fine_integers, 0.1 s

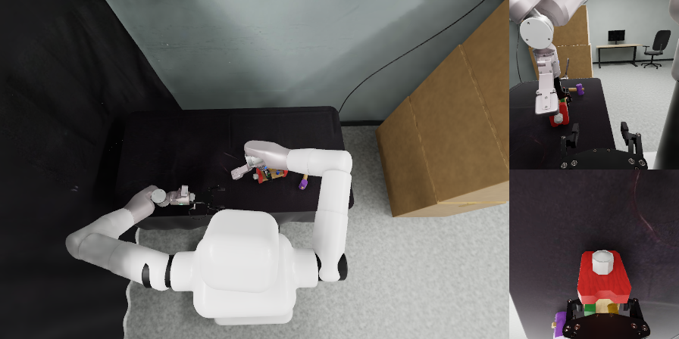R 418 -116 54, 7 -23 -97, 97 24 1, 58. L 277 101 143, -1 -100 -9, -100 1 -1, 70. Camera 19 -23 1189, 35 -2 -94, -4 -100 1
41843,-11648,5408,18146,23033,-2099,5797,27694,10072,14286,12617,-12948,11622,6986

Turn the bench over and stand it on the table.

41851,-11665,5387,18178,23011,-2115,2234,27720,10077,14288,12634,-12945,11617,7080
